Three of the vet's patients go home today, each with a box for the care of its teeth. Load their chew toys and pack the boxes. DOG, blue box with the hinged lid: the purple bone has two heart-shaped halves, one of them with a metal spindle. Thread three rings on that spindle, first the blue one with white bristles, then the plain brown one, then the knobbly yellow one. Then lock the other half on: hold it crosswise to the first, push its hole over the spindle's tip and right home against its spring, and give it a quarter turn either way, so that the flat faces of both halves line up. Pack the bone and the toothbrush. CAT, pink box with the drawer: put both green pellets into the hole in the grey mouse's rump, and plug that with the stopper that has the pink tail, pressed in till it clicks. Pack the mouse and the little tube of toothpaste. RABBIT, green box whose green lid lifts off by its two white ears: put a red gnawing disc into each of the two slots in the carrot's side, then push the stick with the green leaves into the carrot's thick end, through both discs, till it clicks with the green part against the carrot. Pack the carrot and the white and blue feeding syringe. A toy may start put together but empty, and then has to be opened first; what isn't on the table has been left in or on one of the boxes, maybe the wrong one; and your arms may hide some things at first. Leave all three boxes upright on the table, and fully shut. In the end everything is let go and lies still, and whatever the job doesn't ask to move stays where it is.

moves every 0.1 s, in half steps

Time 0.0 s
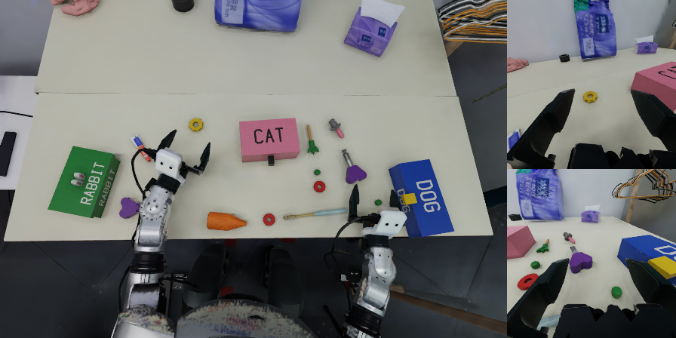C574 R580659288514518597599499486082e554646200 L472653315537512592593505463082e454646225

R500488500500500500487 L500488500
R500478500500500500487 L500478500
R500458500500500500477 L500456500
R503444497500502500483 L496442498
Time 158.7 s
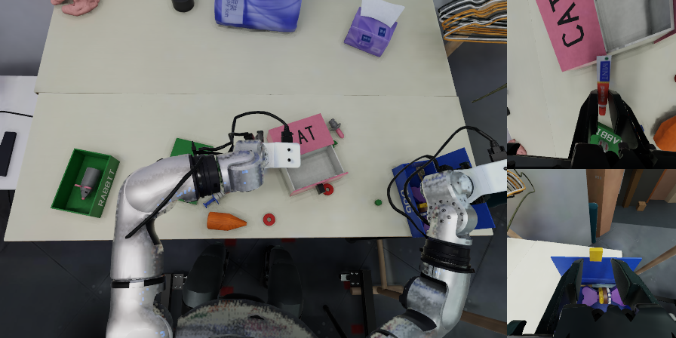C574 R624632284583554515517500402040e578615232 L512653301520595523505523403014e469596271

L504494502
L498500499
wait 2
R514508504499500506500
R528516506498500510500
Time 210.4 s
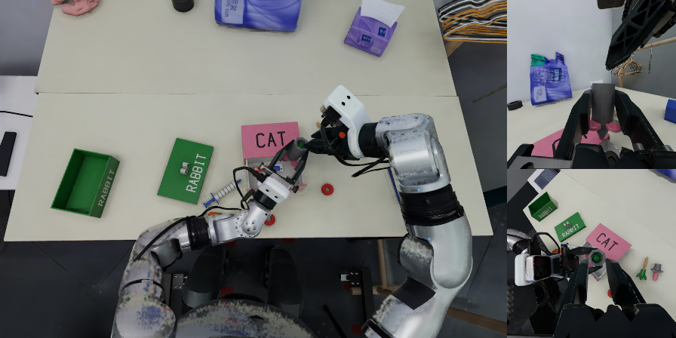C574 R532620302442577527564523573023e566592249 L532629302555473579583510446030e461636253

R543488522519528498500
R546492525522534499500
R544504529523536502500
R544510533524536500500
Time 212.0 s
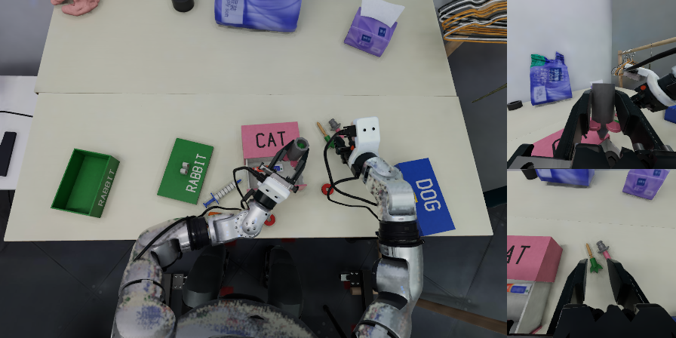C574 R560654319487564575599504514028e569622240 L532629302555473579583510446030e461636253

R523528517509516495500
R520522514506512496500
R516518512506510496500
R513518510504508495500
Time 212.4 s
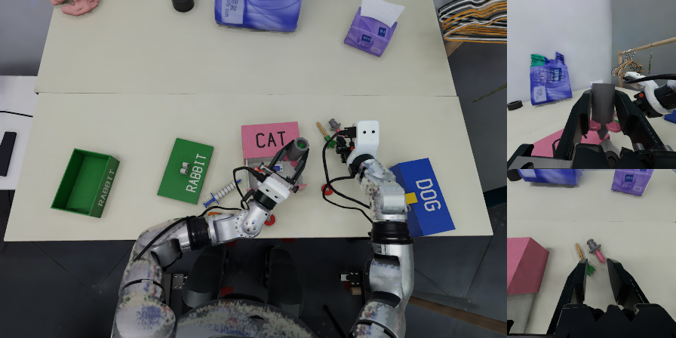C574 R564658321494562578600503506028e567625240 L532629302555473579583510446030e461636253

R509514509504506495500
R507512508504506495500
R501506507
R502508505
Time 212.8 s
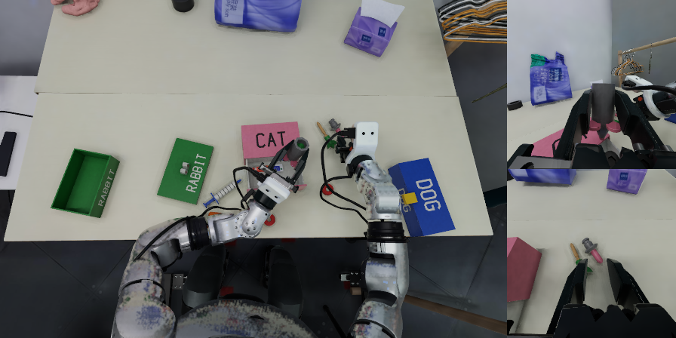C574 R565661322497561579600502502028e566626240 L532629302555473579583510446030e461636253

R506508507503502497500
R504510506503504497500
R497506505
R498500504
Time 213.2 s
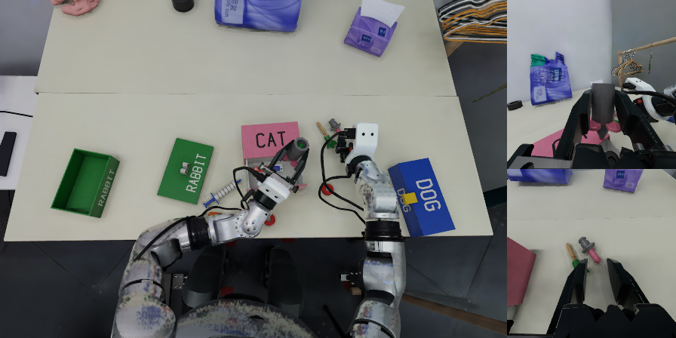C574 R566662323499560580600502499028e565626240 L532629302555473579583510446030e461636253

hold
R497498503
R497498503
R497498503
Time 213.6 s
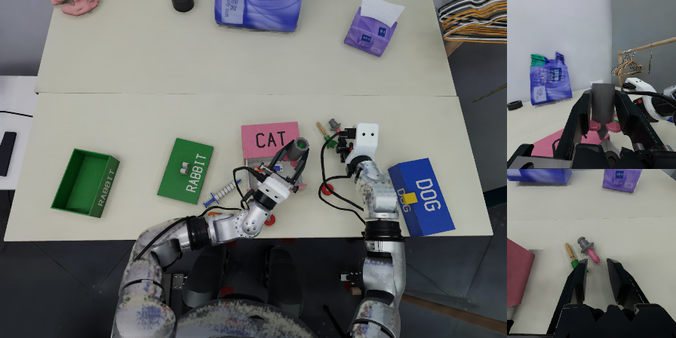C574 R566662323500560580600501499028e565626240 L532629302555473579583510446030e461636253

R495498502
R495498502
R495498502
hold
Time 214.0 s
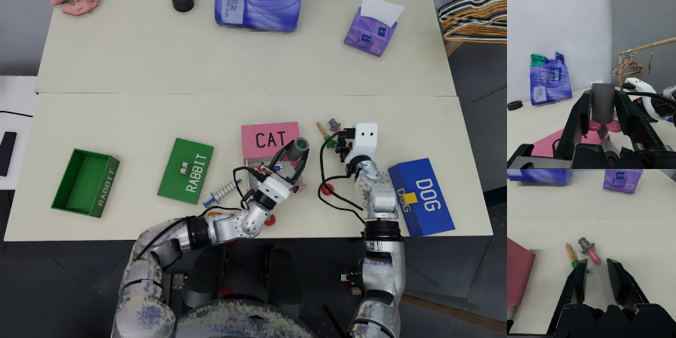C574 R566662323500560580600501500028e565627240 L532629302555473579583510446030e461636253

hold
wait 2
R507508499502502501500
R514518498504504500500
R521528497504506500500
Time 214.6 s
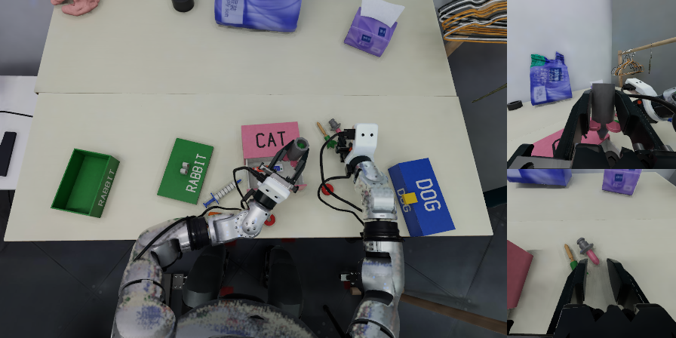C574 R567663323501558581600500499028e564627240 L532629302555473579583510446030e461636253

R525538494504508500500
R518536495502506501500
R511532496
R504524500
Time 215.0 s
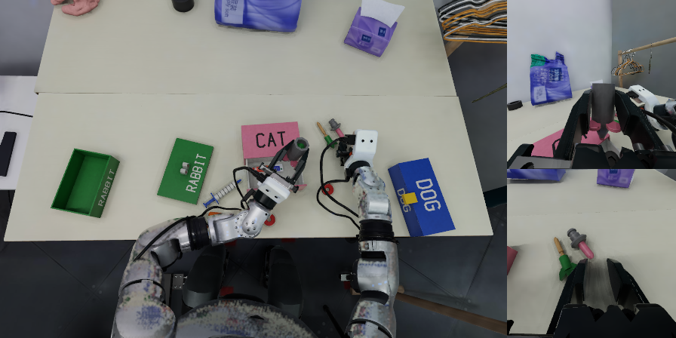C574 R569669323503557582600501495028e563629240 L532629302555473579583510446030e461636253

R498514504
R492506512
R490502517
R487504518
